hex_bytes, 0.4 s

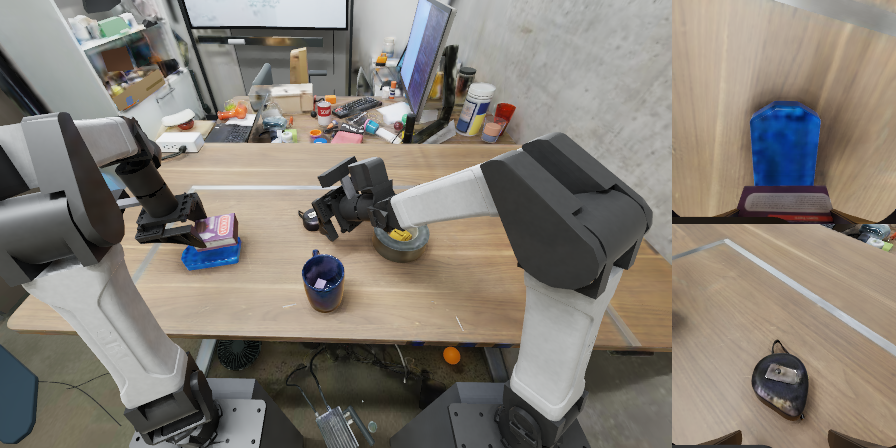R -12 496 471, -61 55 58, 69 0 73, 74. L -305 460 409, 5 100 0, -20 1 98, 64. Camera 545, -1 73 69, 100 1 0

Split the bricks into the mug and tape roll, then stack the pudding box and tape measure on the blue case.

8067F285680080080000087B80F8417FC7FC7E6AEA
